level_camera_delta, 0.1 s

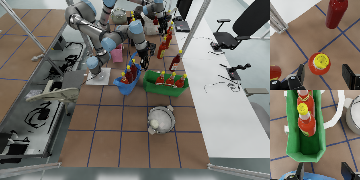R 97 635 595, 29 95 -8, -26 0 -97, 66. L 323 694 1100, 36 89 -29, -64 1 -77, 65. Camera 1007, 1 86 50, 100 -1 0

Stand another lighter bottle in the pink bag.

R500500500500500500501 L503518499500500500501
